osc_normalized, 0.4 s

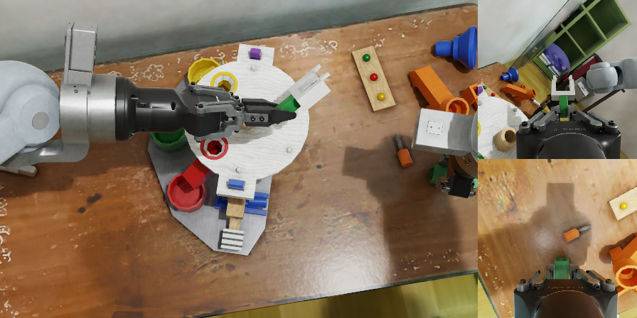R 480 -290 21, 5 -5 -100, 98 -20 5, 24. L 509 -46 235, 4 -98 -21, -61 -19 77, 14. Camera 308 -7 864, 23 2 -97, 0 -100 -2

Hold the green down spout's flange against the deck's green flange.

[-0.003, -0.001, 0.078, -0.003, -0.002, 0.001, 1.00, 0.000, 0.000, 0.000, 0.000, 0.000, 0.000, 1.00]
